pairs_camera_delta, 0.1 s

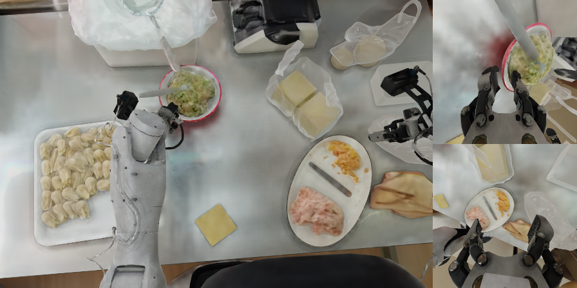R 397 -34 863, -30 5 95, 88 -36 30, 104. L -120 -79 1018, 17 -27 95, 50 -81 -32, 25. Camera 1005, 0 -30 -95

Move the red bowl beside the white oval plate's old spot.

R: rotation rx=+0.0 ry=+0.0 rz=-0.1 grip=+1 | L: position x=+2 y=-4 z=+11 rotation rx=-0.2 ry=+0.4 rz=-0.2 grip=-25
